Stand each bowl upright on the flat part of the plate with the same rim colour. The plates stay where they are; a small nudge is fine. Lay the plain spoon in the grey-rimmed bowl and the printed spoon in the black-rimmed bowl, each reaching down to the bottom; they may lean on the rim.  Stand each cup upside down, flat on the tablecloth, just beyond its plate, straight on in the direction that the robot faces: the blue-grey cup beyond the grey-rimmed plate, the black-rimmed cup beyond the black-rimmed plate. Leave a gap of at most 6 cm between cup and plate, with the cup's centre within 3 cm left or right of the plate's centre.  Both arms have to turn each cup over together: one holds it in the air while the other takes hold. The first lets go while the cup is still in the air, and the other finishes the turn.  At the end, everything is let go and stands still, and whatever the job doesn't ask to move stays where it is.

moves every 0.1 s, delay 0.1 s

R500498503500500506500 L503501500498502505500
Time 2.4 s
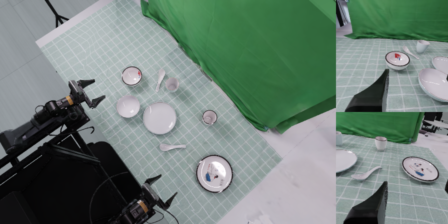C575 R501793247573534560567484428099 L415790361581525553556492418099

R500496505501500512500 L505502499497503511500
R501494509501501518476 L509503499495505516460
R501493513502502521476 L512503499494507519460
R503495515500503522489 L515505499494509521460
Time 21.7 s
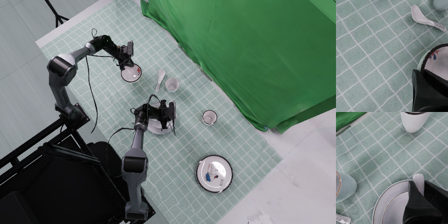C575 R508811331559579512505511401016 L452811402550586489502487401008

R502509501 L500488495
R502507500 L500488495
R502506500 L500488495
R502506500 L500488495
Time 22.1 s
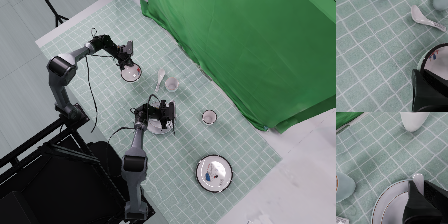C575 R508812332560579512505511401016 L452811402550586489502487401008

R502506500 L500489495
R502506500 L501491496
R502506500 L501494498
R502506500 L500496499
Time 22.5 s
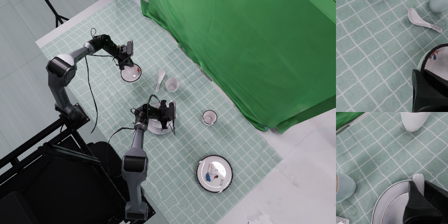C575 R508812332560579512505511401016 L452809401550586488501486401008

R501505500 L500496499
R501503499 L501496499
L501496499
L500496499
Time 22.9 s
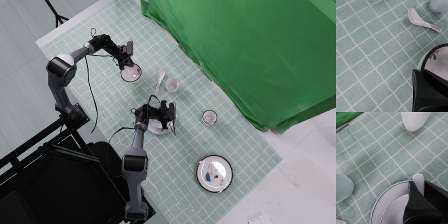C575 R508813331561579512506510401016 L452809401550586488501486401008

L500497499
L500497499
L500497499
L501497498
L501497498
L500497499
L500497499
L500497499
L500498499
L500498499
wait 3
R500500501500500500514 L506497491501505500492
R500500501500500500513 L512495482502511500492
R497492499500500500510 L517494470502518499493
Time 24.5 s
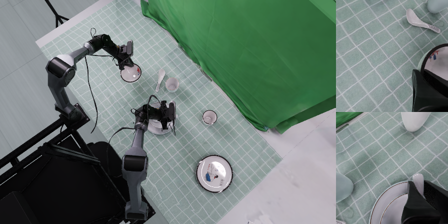C575 R508814331561579512506510401023 L452807399550586487499486401008

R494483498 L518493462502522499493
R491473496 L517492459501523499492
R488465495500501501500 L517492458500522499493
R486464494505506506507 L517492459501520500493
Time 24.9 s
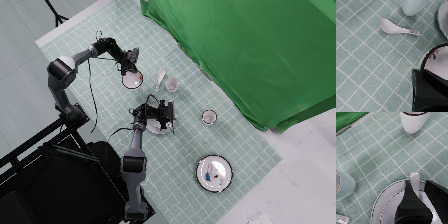C575 R507809331561578512506510401028 L458805388547586477477487403008

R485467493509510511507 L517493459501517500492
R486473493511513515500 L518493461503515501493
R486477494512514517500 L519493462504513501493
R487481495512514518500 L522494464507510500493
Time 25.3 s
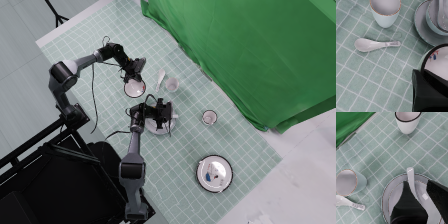C575 R502799330554583515497520402034 L464802375541586470459488409008

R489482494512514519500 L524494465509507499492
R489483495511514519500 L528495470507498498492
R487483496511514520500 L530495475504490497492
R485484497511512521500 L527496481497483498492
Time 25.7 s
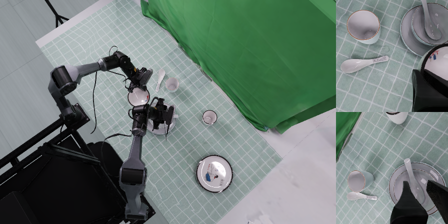C575 R498794329540590518478529407034 L471801362538588473453494412008

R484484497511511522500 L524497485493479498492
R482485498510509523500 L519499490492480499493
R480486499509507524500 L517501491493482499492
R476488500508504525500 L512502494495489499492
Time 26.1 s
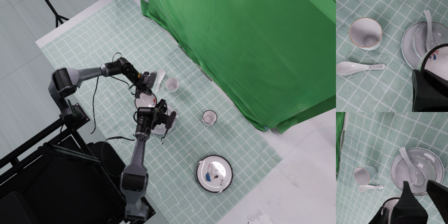C575 R494790327524594524461532413034 L477800357543587476469489406008

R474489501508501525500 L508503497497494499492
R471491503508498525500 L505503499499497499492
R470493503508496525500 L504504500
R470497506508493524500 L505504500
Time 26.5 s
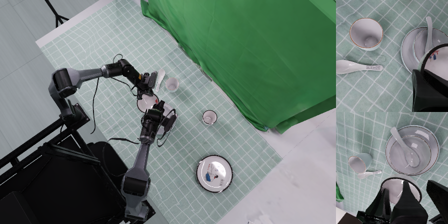C575 R486787327501595530450527417034 L479799355545586477477486404008

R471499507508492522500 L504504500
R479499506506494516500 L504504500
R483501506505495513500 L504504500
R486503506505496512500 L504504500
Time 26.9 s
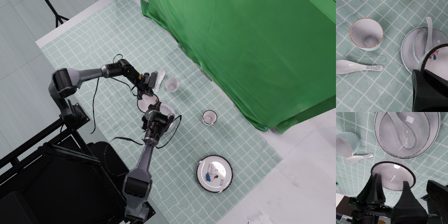C575 R477787328475590536451520415034 L479799355545586477477486404008

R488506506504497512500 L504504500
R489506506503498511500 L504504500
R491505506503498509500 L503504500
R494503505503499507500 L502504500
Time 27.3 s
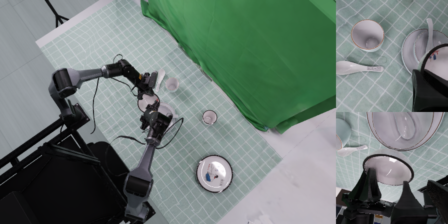C575 R472788329464586537452517414034 L480799356546586478478487403008

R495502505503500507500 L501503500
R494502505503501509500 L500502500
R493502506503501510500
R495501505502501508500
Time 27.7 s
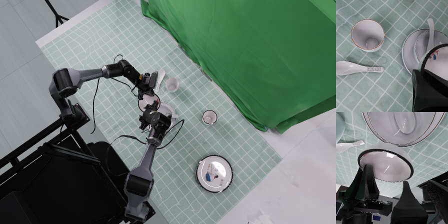C575 R470789330458582538452516414034 L480800356546586477478486403008

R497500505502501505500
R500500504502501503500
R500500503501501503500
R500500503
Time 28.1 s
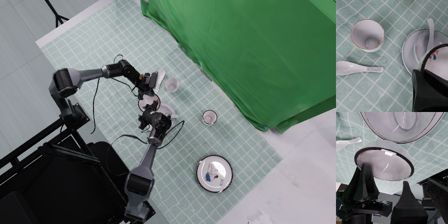C575 R469790330456581539451515414034 L480800356546586477478486403008

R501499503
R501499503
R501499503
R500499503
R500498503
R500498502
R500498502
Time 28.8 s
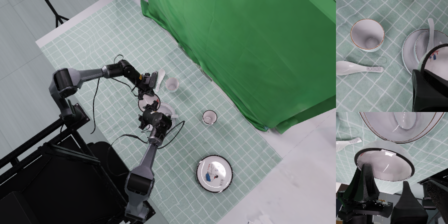C575 R469790331455580539450514414034 L480800356546586477478486403008

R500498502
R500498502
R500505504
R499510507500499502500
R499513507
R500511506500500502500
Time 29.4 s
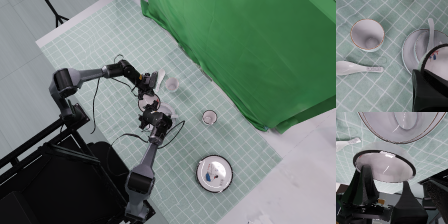C575 R469791331454580539451514414034 L480800356546586477478486403008

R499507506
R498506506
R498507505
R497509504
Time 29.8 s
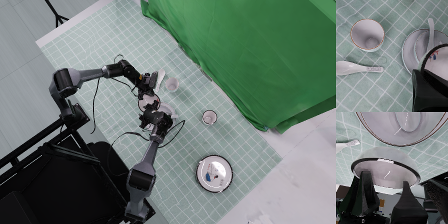C575 R469795333453579539451513414034 L480800356546586477478486403008

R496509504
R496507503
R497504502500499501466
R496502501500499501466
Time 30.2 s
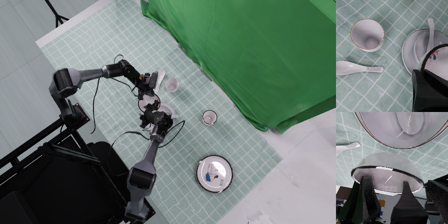C575 R469797334453579539450513414026 L480800356546586477478486403008

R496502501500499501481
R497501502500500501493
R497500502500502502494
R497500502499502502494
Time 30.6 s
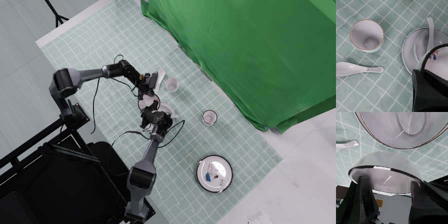C575 R469798333453580538453514413007 L480800356546586477477487404008

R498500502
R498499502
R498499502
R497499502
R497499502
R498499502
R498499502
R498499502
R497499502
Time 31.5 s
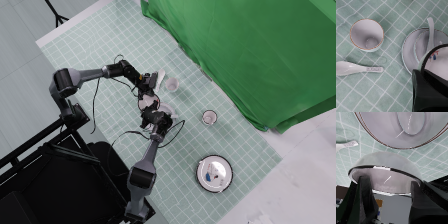C575 R469798333453580538453514413007 L480800355546586477478486403008

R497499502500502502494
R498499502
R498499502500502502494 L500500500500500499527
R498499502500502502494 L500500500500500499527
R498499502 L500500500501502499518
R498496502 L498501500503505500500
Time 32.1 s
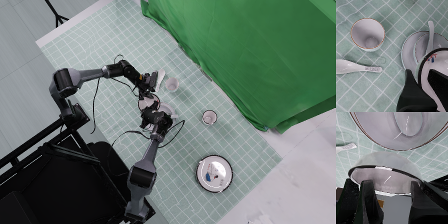C575 R469799333452580537451511413007 L481800355547585477483483403032

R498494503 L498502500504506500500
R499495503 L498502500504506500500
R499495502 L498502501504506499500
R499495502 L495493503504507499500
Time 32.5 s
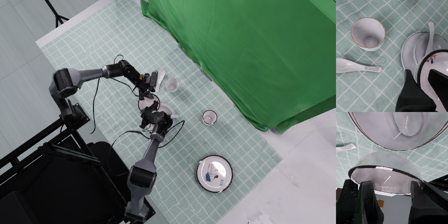C575 R468800333452579537451510414007 L481800355547585477484482403033

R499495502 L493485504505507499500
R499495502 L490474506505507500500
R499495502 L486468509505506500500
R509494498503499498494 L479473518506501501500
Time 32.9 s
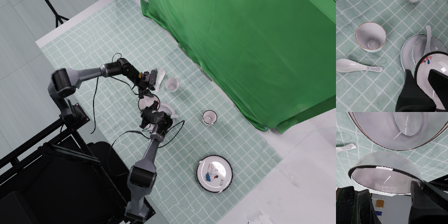C575 R468800333452579537451511414007 L481794356548585477485482403033

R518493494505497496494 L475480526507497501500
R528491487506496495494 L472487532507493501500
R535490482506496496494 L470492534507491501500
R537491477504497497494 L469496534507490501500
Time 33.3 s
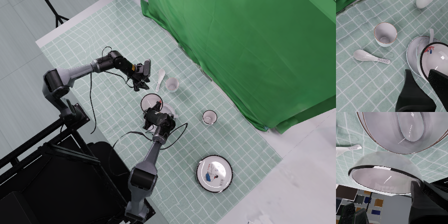C575 R474798332454579540453516413007 L474786365551585484496484401033

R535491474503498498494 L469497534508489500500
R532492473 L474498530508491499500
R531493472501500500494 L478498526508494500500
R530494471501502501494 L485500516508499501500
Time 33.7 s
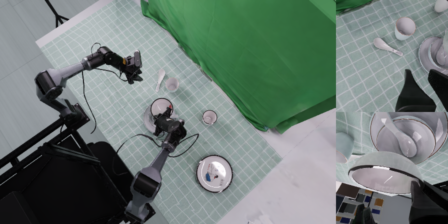C575 R486796324455579542454520414007 L466784374553584495514486402033

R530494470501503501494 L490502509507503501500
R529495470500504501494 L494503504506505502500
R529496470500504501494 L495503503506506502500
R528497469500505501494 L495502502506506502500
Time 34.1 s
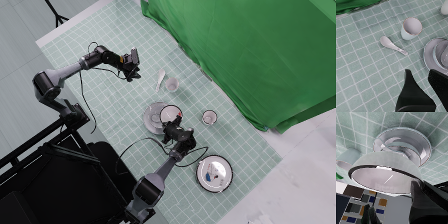C575 R497795315457578545449520417007 L464784377554584499518487402033

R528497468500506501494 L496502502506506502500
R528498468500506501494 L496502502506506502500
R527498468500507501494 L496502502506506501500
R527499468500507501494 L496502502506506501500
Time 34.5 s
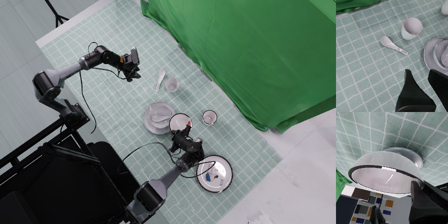C575 R507795305461578549441520422007 L464784377554584499518487403033

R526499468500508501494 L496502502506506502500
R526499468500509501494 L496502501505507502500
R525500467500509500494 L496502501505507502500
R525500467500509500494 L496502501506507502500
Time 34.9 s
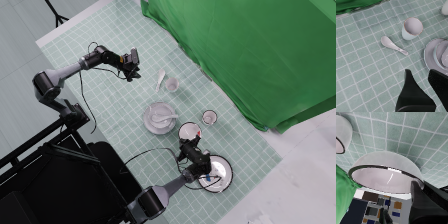C575 R517795295467578553432519429007 L464784377554584500519488403033

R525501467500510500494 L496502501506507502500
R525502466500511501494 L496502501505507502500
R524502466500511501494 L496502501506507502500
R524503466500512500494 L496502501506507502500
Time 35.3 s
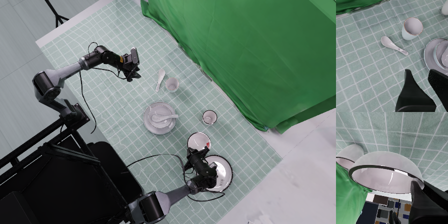C575 R527796285474578557423519439007 L464784377554584500519488403033

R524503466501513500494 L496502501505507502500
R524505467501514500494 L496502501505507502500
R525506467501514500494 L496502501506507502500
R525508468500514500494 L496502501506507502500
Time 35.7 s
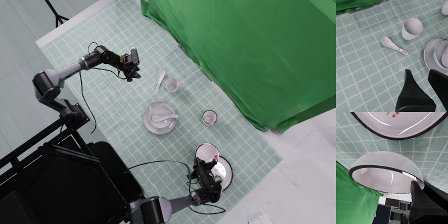C575 R535798274483578560414519452007 L464784377554584500519488403033

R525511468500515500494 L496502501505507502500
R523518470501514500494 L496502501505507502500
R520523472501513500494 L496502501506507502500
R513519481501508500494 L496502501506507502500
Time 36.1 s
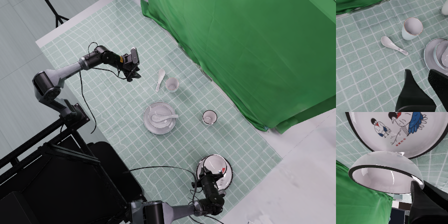C575 R543801264495578562407520468007 L464784377554584500519488403033

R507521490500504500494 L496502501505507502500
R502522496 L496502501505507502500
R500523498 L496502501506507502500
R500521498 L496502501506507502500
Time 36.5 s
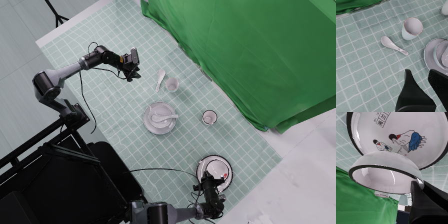C575 R546808260499578562406520473007 L464784377554584500519488403033

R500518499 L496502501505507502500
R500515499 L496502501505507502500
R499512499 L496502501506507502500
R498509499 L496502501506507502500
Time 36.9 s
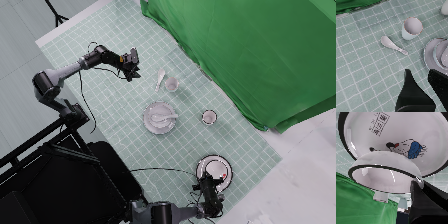C575 R546813260499578562406521473007 L464784377554584500519488403033

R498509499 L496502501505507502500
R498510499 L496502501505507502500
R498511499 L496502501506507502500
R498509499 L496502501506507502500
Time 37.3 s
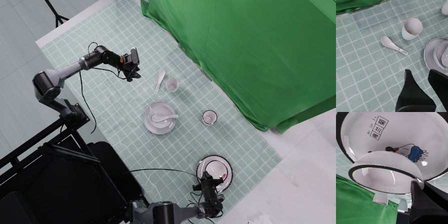C575 R546816260500578562406521473007 L464784377554584500519488403033

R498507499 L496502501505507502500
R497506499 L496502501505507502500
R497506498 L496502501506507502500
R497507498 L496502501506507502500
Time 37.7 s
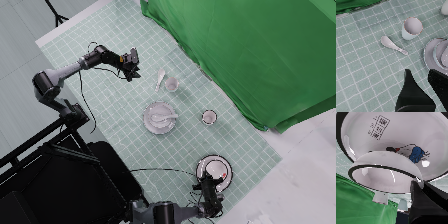C575 R547816260500578563406522473007 L464784377554584500519488403033

R497506498 L496502501505507502500
R497506498 L496502501505507502500
R497506498 L496502501506507502500
R497507498 L496502501506507502500
R497506498 L496502501505507502500
R497506498 L496502501505507502500
R497506498 L496502501506507502500
R497506498 L496502501506507502500
R497506498 L496502501505507502500
R497506498500500503522 L506505501505504503500
R497506498500500502522 L516508501504500504500
R496499496500500502515 L528511498503497504540
R496489494 L535512496502495503540
R496481492 L538511493502494502540
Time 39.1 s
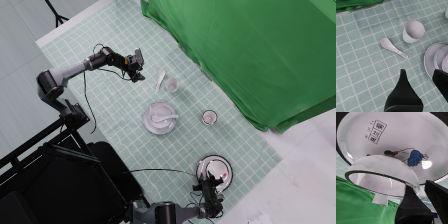C575 R546817260499578563406521474027 L470785377552585502526486404058

R494475491 L539510491502494501530
R494476491 L539509490503494500516
R495478492 L539509489504494499505
R497484494 L539508488505495498500
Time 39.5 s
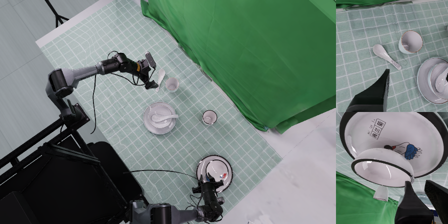C575 R545811257499577564406520474027 L483788372552586505539482410097

R498490497 L539507488506495498500
R498493498 L539506487506496497500
R499494498 L539506487507497496500
R499495498 L539506486508498495500
